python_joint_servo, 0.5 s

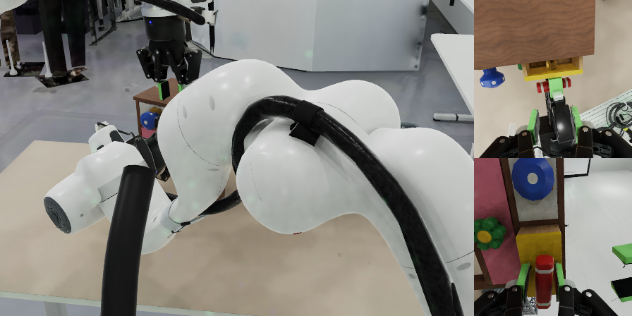R joints 65 36 -5 -91 -91 97 45, 573 80 201, 92 -38 1, -5 -9 99, 29. L joints -25 17 -3 -74 -3 90 -4, 560 96 289, -5 -9 -99, -39 -92 10, 40. Camera -410 -157 671, 88 12 -46, 13 -99 0
right.servo_j([1.129, 0.631, -0.091, -1.581, -1.582, 1.693, 0.792])
right.gripper.move(0.029)
left.servo_j([-0.434, 0.295, -0.061, -1.290, -0.058, 1.577, -0.074])
left.gripper.move(0.040)

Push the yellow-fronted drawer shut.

right.servo_j([1.087, 0.642, -0.110, -1.560, -1.604, 1.757, 0.782])
right.gripper.move(0.028)
left.servo_j([-0.434, 0.294, -0.060, -1.292, -0.057, 1.577, -0.073])
